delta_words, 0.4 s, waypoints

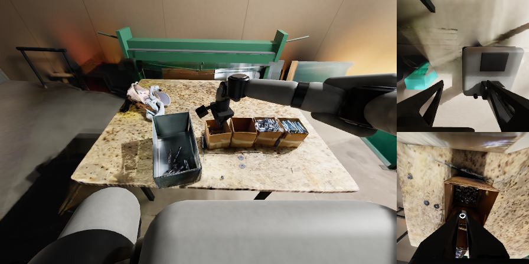R 99 430 472, 1 100 -1, -31 1 95, 13. L -174 905 103, 0 99 14, 100 0 1, 89. Base. Camera 564, 0 71 70, 100 0 0

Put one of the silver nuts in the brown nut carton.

R left 4 down 72 away 6 tipnear 1 cw 8 close 13 L left 1 away 1 tipaway 0 B500500500
